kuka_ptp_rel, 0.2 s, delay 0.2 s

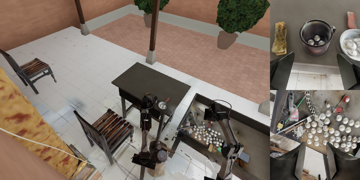R joints 21 117 128 -66 9 14, 454 -154 239, 59 6 -80, 8 -100 -1, 42. L joints 16 128 85 28 31 7, 610 395 107, 94 -27 -22, -27 -96 2, 86. Camera -433 259 1379, 66 21 -72, 30 -95 0

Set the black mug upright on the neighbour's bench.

END
